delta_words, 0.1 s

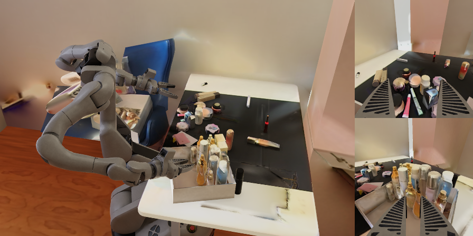R 52 1092 1220, 67 41 62, 67 1 -74, 34. L -15 1048 1810, 93 35 12, 13 -1 -99, 119. Camera 1248, 0 56 83, 100 0 0

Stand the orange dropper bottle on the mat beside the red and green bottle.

R right 15 down 6 near 14 ccw 3 close 1
